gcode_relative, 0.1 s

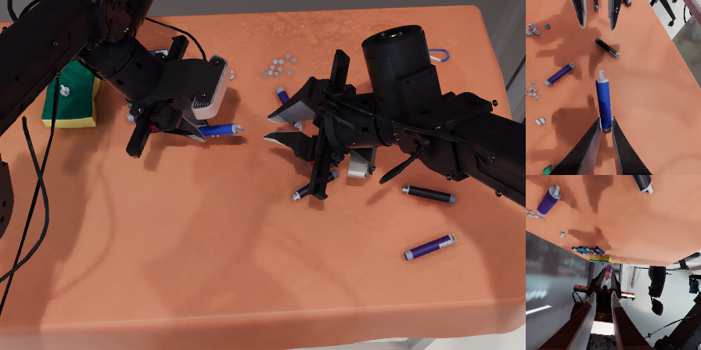R 359 -38 135, 27 78 -57, -96 24 -13, 18. L 390 58 79, -21 -54 -81, -94 33 2, 13. Camera -31 -9 850, 42 -2 -91, -4 -100 0

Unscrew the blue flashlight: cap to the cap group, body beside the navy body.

T1 G91 G1 X1.4 Y4.4 Z-2.7 A0.2 B0.1 C-0.2 S17.5
T2 G91 G1 X0.0 Y0.0 Z0.0 A0.2 B0.0 C0.0 S0.0
